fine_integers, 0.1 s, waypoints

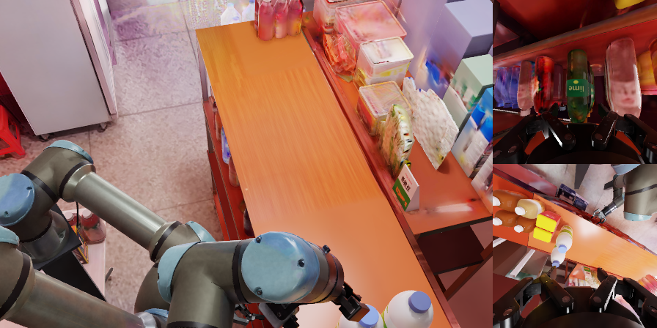R 381 -365 805, 49 2 -87, 0 100 2, 88. L 430 -156 156, 71 -67 -22, 69 73 0, 87. Camera 79 -512 1539, 37 47 -80, 79 -62 0
38134,-36475,80501,-8,26320,220,8758,43003,-15584,15551,6771,16963,-5388,8722

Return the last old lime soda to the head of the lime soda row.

38134,-36477,80501,-7,26320,219,8760,40276,-13130,18245,6888,16932,-5495,8729
